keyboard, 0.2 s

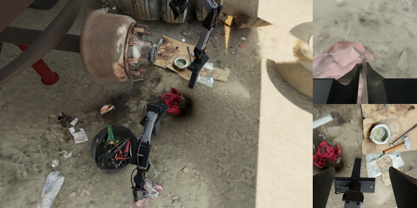R 165 745 1235, -37 89 27, 58 -1 82, 87. L -138 1314 19, -13 35 -93, -94 -35 0, 10. Camera 1387, 0 86 51, 100 0 0

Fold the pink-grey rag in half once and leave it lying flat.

L> d2 f2 w2 k1 q1 j2 x1
